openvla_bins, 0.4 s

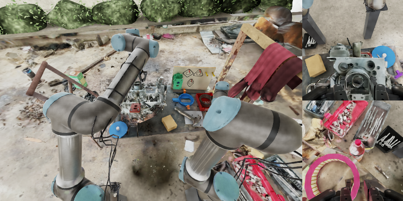R 488 143 972, 20 75 63, -71 55 -44, 27. L -89 -96 844, 3 88 48, -100 0 6, 45. Camera 924, -2 -63 -77

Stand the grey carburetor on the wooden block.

128 128 128 128 128 128 77 143 128 123 133 124 126 12
